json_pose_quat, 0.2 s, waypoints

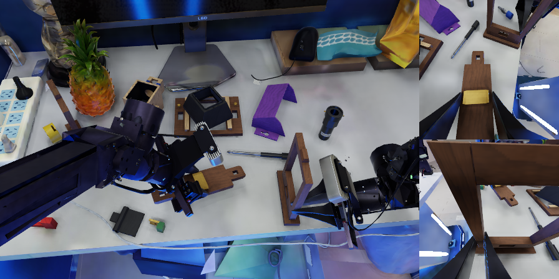R 286 -237 52, 23 89 -39, 97 -25 0, 12. L 381 -70 60, 7 -63 -77, -99 -13 1, 52. Camera 71 -12 607, 59 -15 -80, -25 -97 0
{"right": {"position": [0.286, -0.237, 0.052], "rotation": [0.338, -0.659, -0.509, -0.439], "gripper": 0.012}, "left": {"position": [0.381, -0.070, 0.060], "rotation": [0.226, 0.708, -0.621, 0.250], "gripper": 0.052}}

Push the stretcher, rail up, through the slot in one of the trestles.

{"right": {"gripper": 0.000}, "left": {"position": [0.372, -0.101, 0.066], "rotation": [0.258, 0.652, -0.666, 0.255], "gripper": 0.011}}
